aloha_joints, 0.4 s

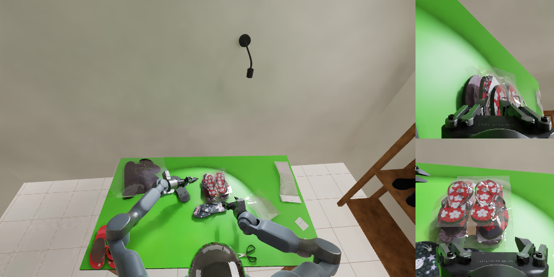R joints -19 37 -39 110 83 -16 45, 566 -149 94, 77 18 -61, 19 -98 -4, 82. L joints -13 -57 67 -53 -140 32 8, 720 56 107, 45 -73 -52, -1 -58 81, 23. Camera -53 22 1300, 70 -4 -71, -7 -100 -1
[-0.222, -1.000, 1.167, -0.925, -2.442, 0.565, 0.137, 0.23, -0.337, 0.650, -0.685, 1.917, 1.446, -0.280, 0.777, 0.80]

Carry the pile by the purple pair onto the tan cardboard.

[-0.221, -1.000, 1.167, -0.925, -2.442, 0.565, 0.137, 0.22, -0.337, 0.644, -0.684, 1.911, 1.445, -0.281, 0.787, 0.81]
